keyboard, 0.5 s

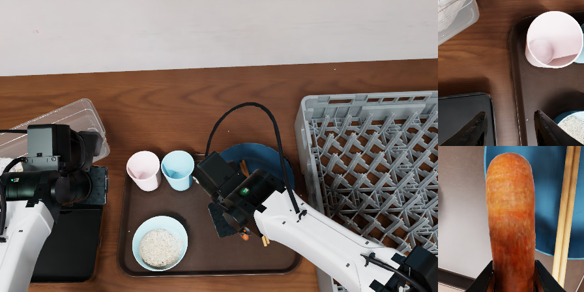R 18 762 273, -7 96 27, 93 -3 35, 24. L -256 705 322, 7 88 47, 100 -4 -8, 34. Camera 879, -2 87 50, 100 2 0

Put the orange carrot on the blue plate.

R> d40 f3 w49 e5 x4 L> a21 r4 s48 i8 q4 j1
